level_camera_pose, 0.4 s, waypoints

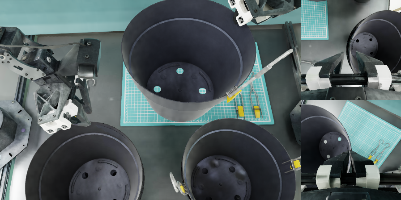R 158 391 366, -40 87 29, 82 20 53, 2. L -147 528 233, 39 90 -19, 3 -21 -98, 28. Camera 767, -2 89 45, 100 2 0
R539598342460587529582520553002 L463632308539590481503479402028

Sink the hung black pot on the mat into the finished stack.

R551594316454588512557519580000 L463632308539590481503479402029
